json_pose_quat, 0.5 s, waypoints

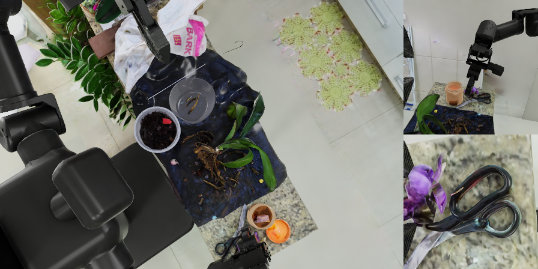R 316 -363 11, 17 -3 -99, 16 99 0, 52. L 361 144 459, -4 -86 -50, -8 51 -86, 24. Camera 271 -133 1198, 8 13 -99, 83 -55 0
{"right": {"position": [0.316, -0.363, 0.011], "rotation": [0.086, 0.079, 0.993, -0.007], "gripper": 0.052}, "left": {"position": [0.361, 0.144, 0.459], "rotation": [0.036, 0.026, -0.867, 0.497], "gripper": 0.024}}

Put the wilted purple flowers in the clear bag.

{"right": {"position": [0.317, -0.363, 0.024], "gripper": 0.010}, "left": {"rotation": [0.036, 0.026, -0.867, 0.496]}}
